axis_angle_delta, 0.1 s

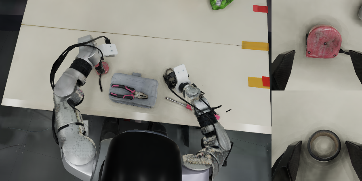R 352 -111 11, 66 43 -62, 54 -84 -1, 60. L 339 200 48, 1 -5 -100, -89 -45 1, 74. Camera 96 16 755, 21 2 -98, 14 -99 1

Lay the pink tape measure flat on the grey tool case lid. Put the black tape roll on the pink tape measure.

right position: 0.0 0.0 0.0; rotation: -0.75 0.29 0.59 0.1; gripper: 6.0
left position: 0.1 -0.1 -1.1; rotation: -0.01 -0.28 -0.96 1.7; gripper: 7.4
